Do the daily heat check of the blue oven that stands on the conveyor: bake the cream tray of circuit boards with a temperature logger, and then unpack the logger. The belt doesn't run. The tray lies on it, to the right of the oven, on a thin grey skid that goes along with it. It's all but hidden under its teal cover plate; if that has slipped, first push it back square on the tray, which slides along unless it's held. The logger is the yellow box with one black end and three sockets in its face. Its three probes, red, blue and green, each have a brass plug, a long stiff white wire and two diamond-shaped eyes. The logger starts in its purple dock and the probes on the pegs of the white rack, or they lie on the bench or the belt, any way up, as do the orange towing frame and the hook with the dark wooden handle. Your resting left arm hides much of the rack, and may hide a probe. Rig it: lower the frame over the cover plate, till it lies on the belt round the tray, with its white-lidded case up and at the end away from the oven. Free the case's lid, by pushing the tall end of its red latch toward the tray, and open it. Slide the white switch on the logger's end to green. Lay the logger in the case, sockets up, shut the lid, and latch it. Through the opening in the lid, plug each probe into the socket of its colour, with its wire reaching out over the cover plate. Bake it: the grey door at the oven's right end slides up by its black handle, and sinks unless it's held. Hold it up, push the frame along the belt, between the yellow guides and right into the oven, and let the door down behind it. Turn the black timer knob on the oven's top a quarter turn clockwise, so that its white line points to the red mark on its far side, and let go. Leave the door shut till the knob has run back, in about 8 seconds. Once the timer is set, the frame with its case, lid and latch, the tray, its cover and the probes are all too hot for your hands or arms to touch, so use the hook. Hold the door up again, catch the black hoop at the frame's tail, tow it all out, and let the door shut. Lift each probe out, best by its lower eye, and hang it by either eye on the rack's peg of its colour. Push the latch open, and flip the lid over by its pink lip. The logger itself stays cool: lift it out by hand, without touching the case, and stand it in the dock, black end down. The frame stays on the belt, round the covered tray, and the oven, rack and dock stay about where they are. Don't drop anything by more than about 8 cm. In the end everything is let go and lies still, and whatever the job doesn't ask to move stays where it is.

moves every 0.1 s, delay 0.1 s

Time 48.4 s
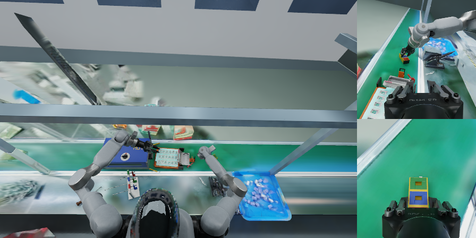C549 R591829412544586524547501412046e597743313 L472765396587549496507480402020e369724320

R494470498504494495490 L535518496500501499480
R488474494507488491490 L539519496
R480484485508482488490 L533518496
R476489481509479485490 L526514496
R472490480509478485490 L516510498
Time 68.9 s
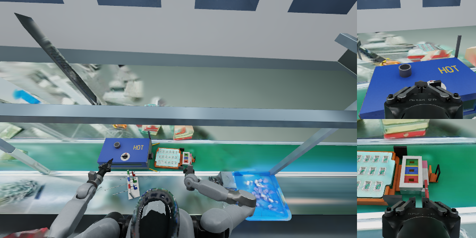C549 R531820385504576565600502491014e607744297 L377779386515538591599502484000e355721230

hold
hold
hold
R485494495501493502515
R470487490502486504515
R455484484502478504510
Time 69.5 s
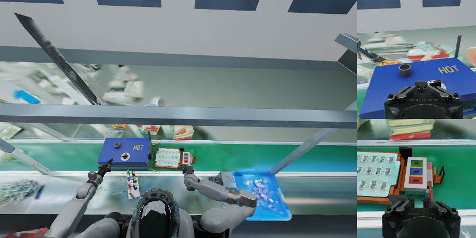C549 R524817384496575566600505501026e607743297 L377779386515538591599502484000e355721230

R446484480502473503500
R442486479503472502500
R442488479503472501500e495500508
R441491478502471500500e491501514
R440491479502472500500
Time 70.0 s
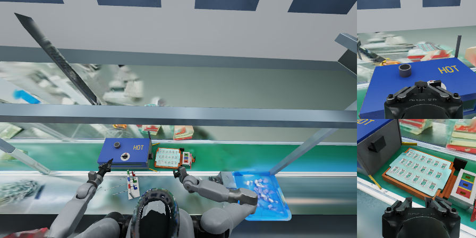C549 R497811376463571560589507546028e607740301 L377779386515538591599502484000e355721230

R442492481502472500500
R442494480502472499500
R443495482503472498500
R441494481502472499500e467481548
R442496483502472498500e460474552
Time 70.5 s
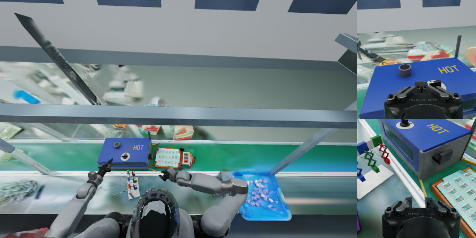C549 R462806364436570532549505587028e595737319 L377779386515538591599502484000e355721230

R444497485503472497500
R445500485502473496500
R448503486501475496500
R457505490501480496500e444472534
R466507493500484495500e448472527
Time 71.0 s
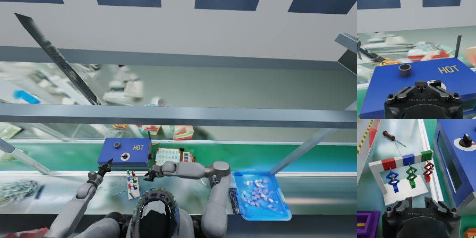C549 R437805356431572503507502600028e574728339 L377779386515538591599502484000e355721230

R480507498500489495500
R487505501501494497500
R496504502
R499502501
R501502501
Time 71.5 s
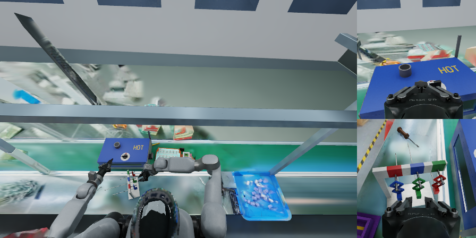C549 R428806354435576493493502600028e559721346 L377779386515538591599502484000e355721230

R501502501
R501502501
R501502500
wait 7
R492510500499499500500
R484520499
R482524497
R483522497
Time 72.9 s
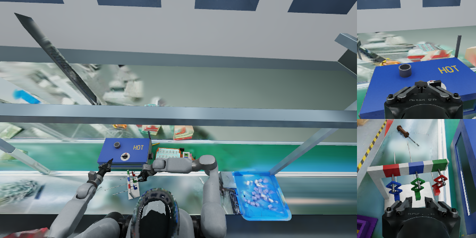C549 R423813354435576492491503600028e555724346 L377779386515538591599502484000e355721230

R487516499
R491512499
R496506500
R498503500
R499500501
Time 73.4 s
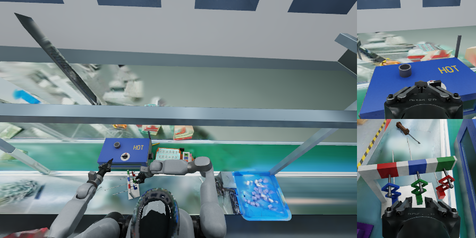C549 R419818353435576492491503600028e549727346 L377779386515538591599502484000e355721230

hold
hold
R500500501500499500472
R500500500500499500472
R500500501500500499482
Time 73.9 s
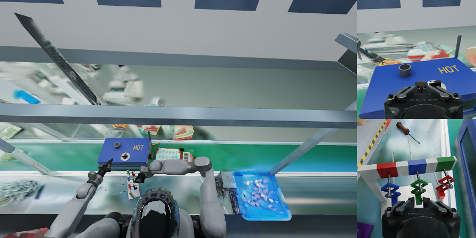C549 R419818353435576491491503600013e549727346 L377779386515538591599502484000e355721230

R500500501501500499487
R500500501501500500487
R500500501500500500487
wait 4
R501497501
R501493501
R504493502
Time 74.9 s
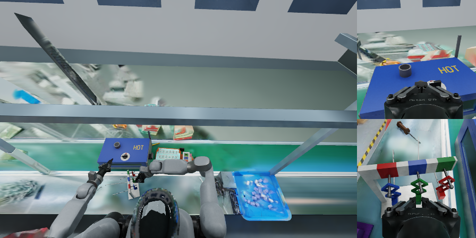C549 R419817354436576491491503600013e549727346 L377779386515538591599502484000e355721230

R505494502
R516496505
R525496508501499501490
R532497515505493501490
R533496517508486502490
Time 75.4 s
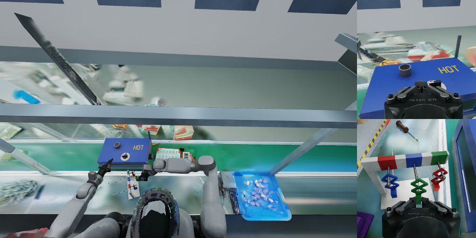C549 R429816357436576491486500599013e557722346 L377779386515538591599502484000e355721230

R540494527512481503490
R547495535514479502490
R553496541512484501490e529488496
R553496541509488502490e532496492
R553497539505494503490
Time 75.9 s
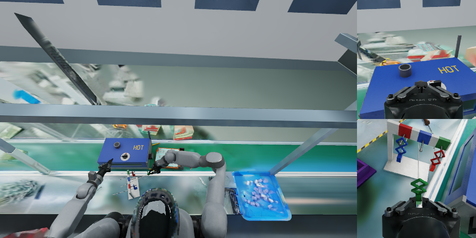C549 R453813372436576485455479587013e568713346 L377779386515538591599502484000e355721230

R554498539504497501490
R555498539502500500490
R554499539500503500490
R555500539498507500490e523507488
R556501539497510500490e522509488
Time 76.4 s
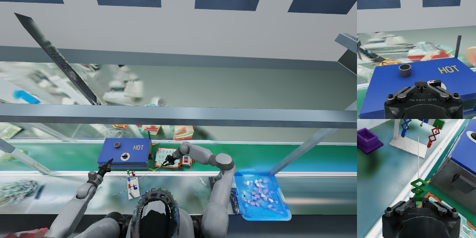C549 R481812389436575487456478587013e580712341 L377779386515538591599502484000e355721230

R554501538496512500490
R554501537495513500490
R554501538493515500490
R557503538492517499490
R554503536492518498490
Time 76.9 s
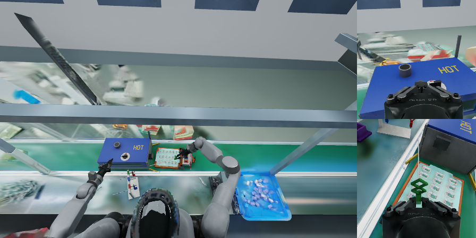C549 R508813406433574494478488597013e586715337 L377779386515538591599502484000e355721230

R552503534492518498490e501512496
R542502528493516498490e498512497
R534502524494514499490
R522502517496510500490
R516504513497507499490
